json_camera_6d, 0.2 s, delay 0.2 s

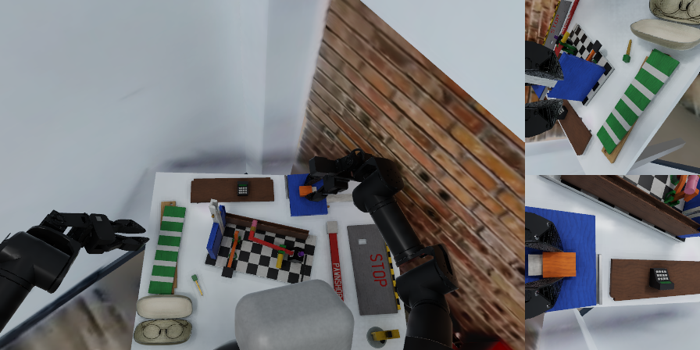R 146 51 1273, -51 32 80, -6 -94 34, 32. L -318 161 1042, 55 16 82, -50 -72 47, 24. Camera 1248, 2 -41 -91
{"right": {"position": [0.146, 0.051, 1.273], "rotation": [-0.861, -0.123, -0.493, -0.058, -0.940, 0.336], "gripper": 0.032}, "left": {"position": [-0.318, 0.161, 1.042], "rotation": [-0.668, 0.671, 0.321, -0.499, -0.725, 0.475], "gripper": 0.024}}

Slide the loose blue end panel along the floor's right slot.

{"right": {"position": [0.172, 0.073, 1.238], "rotation": [-0.818, 0.171, -0.550, -0.274, -0.955, 0.110], "gripper": 0.000}, "left": {"position": [-0.318, 0.162, 1.042], "rotation": [-0.668, 0.671, 0.322, -0.499, -0.725, 0.475], "gripper": 0.025}}
